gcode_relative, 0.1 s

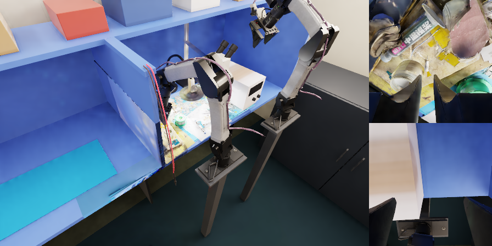R 274 -280 307, 50 -1 -86, -3 -100 -1, 87. L 308 319 63, 8 30 -95, 64 -75 -18, 15. Camera -284 658 713, 56 -44 -70, -62 -79 0

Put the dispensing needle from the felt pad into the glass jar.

T2 G91 G1 X-1.2 Y0.6 Z-6.0 A-0.3 B1.2 C0.4 S14.3
